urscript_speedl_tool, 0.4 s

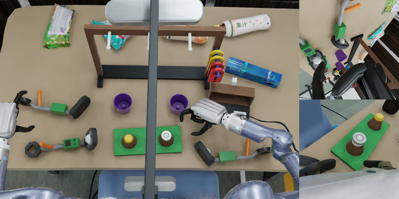R 130 1201 388, -63 67 -40, -64 -16 75, 49, tips -12 87 137, -25 123 153, -27 73 96, -43 81 86, -57 79 69. L -384 1099 408, 64 59 49, -15 -53 83, 99, tips 29 60 145, 40 150 147, 37 72 86, 53 78 76, 67 77 62. Camera 1278, 0 93 38, 100 0 0

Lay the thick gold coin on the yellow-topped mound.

speedl(in_tool([-0.036, -0.027, -0.059, 0.19, -0.55, -0.41]), a=5) # right
rq_move(110) # right
set_thumb([-0.001, -0.002, 0.002]) # right
set_index([0.000, 0.002, 0.000]) # right
set_middle([0.000, 0.000, 0.000]) # right
set_ring([0.000, 0.000, 0.000]) # right
set_little([0.000, 0.000, 0.000]) # right
speedl(in_tool([0.000, 0.000, 0.000, 0.00, 0.00, 0.00]), a=5) # left
rq_move(0) # left
set_thumb([0.000, 0.000, 0.000]) # left
set_index([0.000, 0.000, 0.000]) # left
set_middle([0.000, 0.000, 0.000]) # left
set_ring([0.000, 0.000, 0.000]) # left
set_little([0.000, 0.000, 0.000]) # left
